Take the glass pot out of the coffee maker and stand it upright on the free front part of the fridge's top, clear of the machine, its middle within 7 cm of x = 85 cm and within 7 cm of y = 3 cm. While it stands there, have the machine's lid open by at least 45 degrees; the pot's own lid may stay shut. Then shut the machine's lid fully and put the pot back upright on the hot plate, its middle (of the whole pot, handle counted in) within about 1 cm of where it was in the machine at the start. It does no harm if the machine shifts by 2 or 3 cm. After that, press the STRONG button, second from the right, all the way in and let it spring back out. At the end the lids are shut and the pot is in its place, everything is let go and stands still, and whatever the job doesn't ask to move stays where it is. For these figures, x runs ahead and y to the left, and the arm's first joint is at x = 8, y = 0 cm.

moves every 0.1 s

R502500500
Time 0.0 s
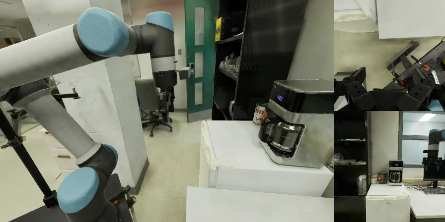C523 R497554362502600498478499402085

R508501500499499498500
R516502500499499497500
R525504501498498495500
R533506502497498493500
R541506503496497491500
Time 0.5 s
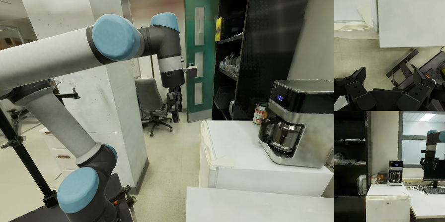C523 R507554362510599495480498402085

R547508504496497490500
R552509506496496489500
R556509509496496488500
R558510511496496487500
R559511514496496486500
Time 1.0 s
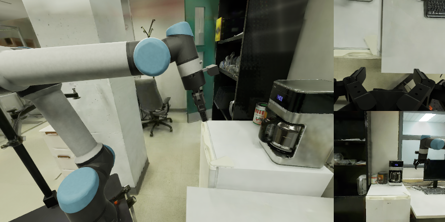C523 R529557365527596491484495401085

R560511516495496484500
R559511519495496483500
R557511521496497483500
R553512523497497483500
R550512525497497483500
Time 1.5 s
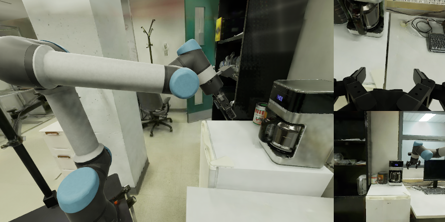C523 R559560374556582487488492401085

R545513526497497483500
R541513527498498483500
R535513527498498484500
R529513527499499484500
R523513526499499485500
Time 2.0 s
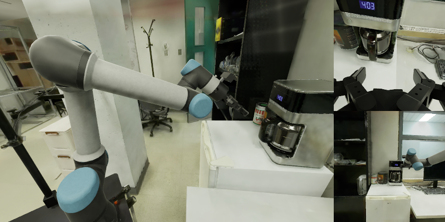C523 R577564386576563486488493401085

R519513525500499485500
R514513524500499486500
R510513522501500487500
R506513520501500488500
R503513517501500490500
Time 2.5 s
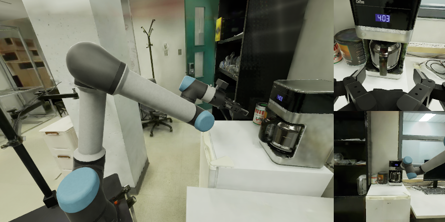C523 R583567396589544488488497401085

R500512515501500491500
R499511512501500493500
R498510509501500494500
R498509506501500496500
R498507504
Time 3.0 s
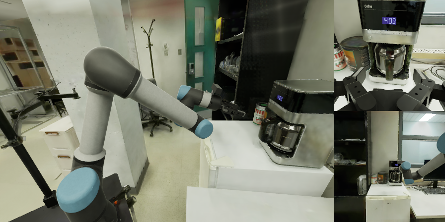C523 R583570400593535488487500401085

R498506502
R498505501
R499505500
R499504501
R499504500
R499503500
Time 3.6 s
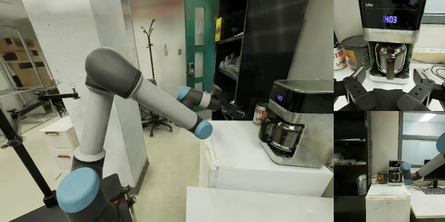C523 R582571401593534488487500401085

hold
hold
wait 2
R513503500
R543511500
R579523496
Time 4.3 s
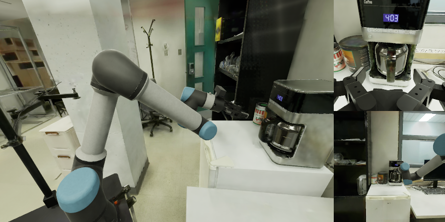C523 R587572401593535488487500401085

R600533490
R596536485
R568528486
R532514492
R508503497
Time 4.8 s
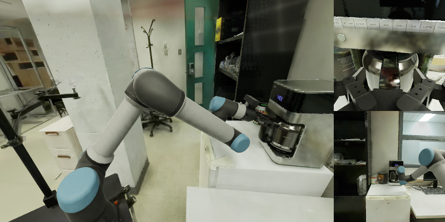C523 R622586396593535488487500401085

hold
hold
hold
R501499499500499499460
R501499499500499499460
R500499500500500500460
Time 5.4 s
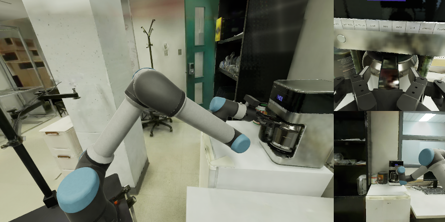C523 R622585396593534489488500401061

R500500500500500500460
R500500500500500500460
R500498500500499499460
R499500500500500500472
R499500500500500500472
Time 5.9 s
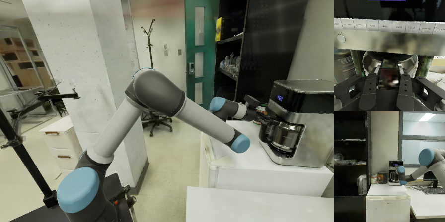C523 R622585396593534489488500401029

R500501500500500500472
R500498500
R500494500
R500495500
R500495500
R500496500
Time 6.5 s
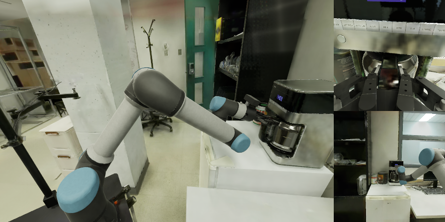C523 R622585396593535489488500401029

R500496500
R500496500
R500497500
R500497500
R500498500
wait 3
R492499502
R470499507
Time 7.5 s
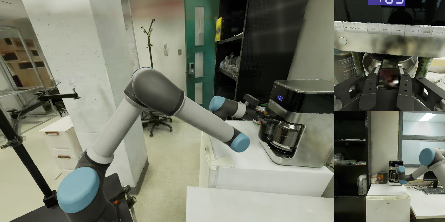C523 R620584396593534489488500401029

R441500513
R419501515
R411501512
R419501506
R443502502
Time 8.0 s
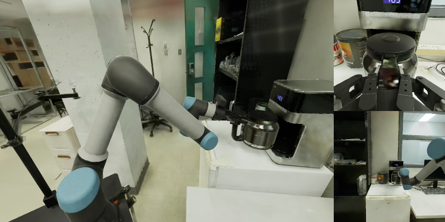C523 R587584401593534489488500401029

R473502501
R492502501
R498502501
R499502500
R499502501
R499502501
R499502500
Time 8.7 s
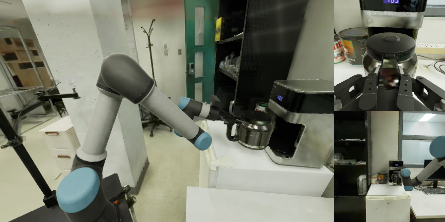C523 R583584401594534489488500401029

hold
hold
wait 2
R497509516
R487527551
R475544583
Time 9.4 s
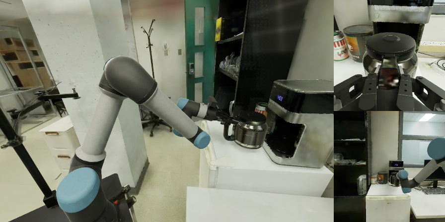C523 R580589411593534489488500401029

R473542578
R483524543
R495508512
R500502501
R501502500
R501502500
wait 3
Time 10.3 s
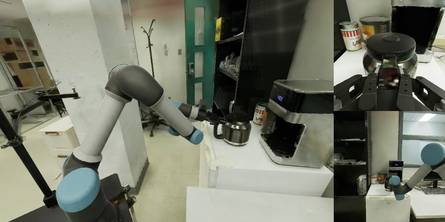C523 R574598427593534489488500401029

R500501500500500500540
R500500500500500500540
R500500500500500500540
R500500500500500500540
R500500500500500500536
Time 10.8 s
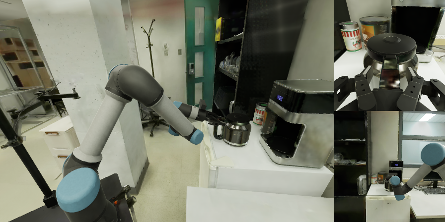C523 R574598427593534489488500401066

R500500500500500500525
R500500500500500500513
hold
hold
hold
R501490500
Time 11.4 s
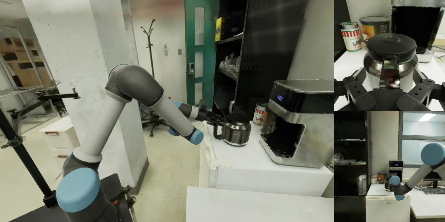C523 R575597427593534489488500401085

R503471500
R504462499
R502473499
R501490499
R500497500
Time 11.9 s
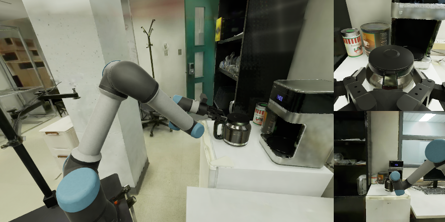C523 R575588426593534489488500401085

R500497500
R500498500
R500498500
R500498500
R500498500
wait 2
R511492496500501499500
R540472485500502497500
R575446467500504495500
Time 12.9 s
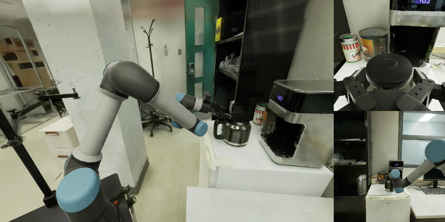C523 R580584425594533488487501401085

R598426448499505493500
R600418435498506492500
R584425434497505493500
R555449451498504495500
R525479476
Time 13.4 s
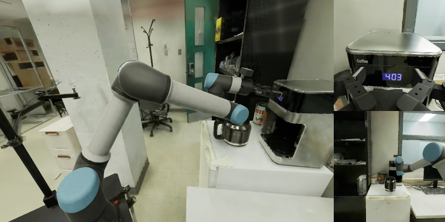C523 R619548398596521480479500402085

R507500494
R501507500
R501507501
R501507501
R501507500
R501504500
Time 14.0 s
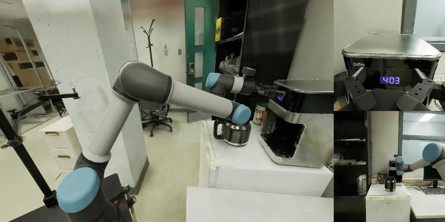C523 R620549397596521480479500402085

R500503500
hold
hold
hold
hold
R506498499
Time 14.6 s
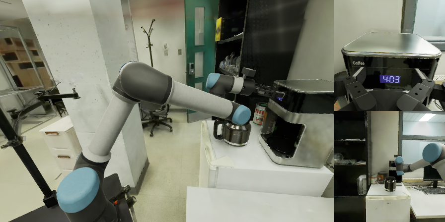C523 R620549397596521480479500402085

R511496498
R510495498
R505494499
R501493499
R501491499
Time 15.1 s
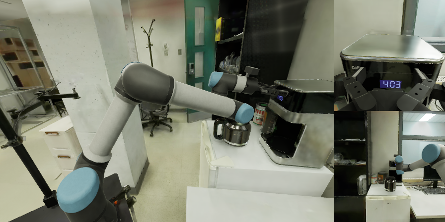C523 R623548397596521480479500402085

R500489499
R501486499
R501482498
R502479498
R503476497
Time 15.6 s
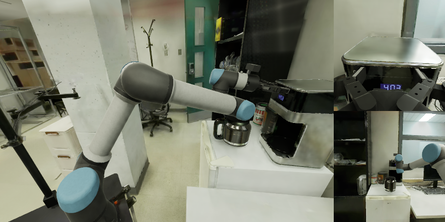C523 R624545397595522480479499402085

R504475497
R503478497
R504478497
R505477497
R506475497
